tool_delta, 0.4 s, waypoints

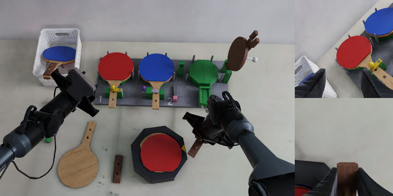R 174 863 312, -8 100 6, 82 10 -56, 23. L -177 737 438, 32 49 81, 67 49 -56, 47. Camera 946, 0 89 46, 100 0 0

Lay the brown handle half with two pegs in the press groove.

R490457444519502560477 L589618483452510524501
